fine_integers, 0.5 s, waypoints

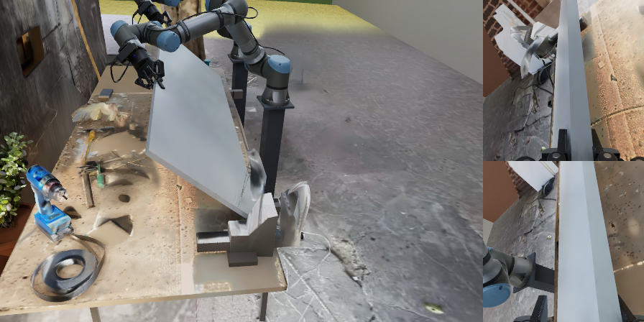R 537 71 276, -45 70 -55, 73 -7 -68, 59. L 623 827 266, -40 76 -50, 72 -7 -69, 21. Camera 681 2200 804, -23 -82 -53, -97 24 6
53743,7057,27637,-17876,-12108,-237,5939,62320,82691,26567,-17705,-11283,-971,2075

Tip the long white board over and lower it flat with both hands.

54505,7037,26747,-17871,-12114,-234,5861,63097,82762,26009,-17649,-11278,-1024,36
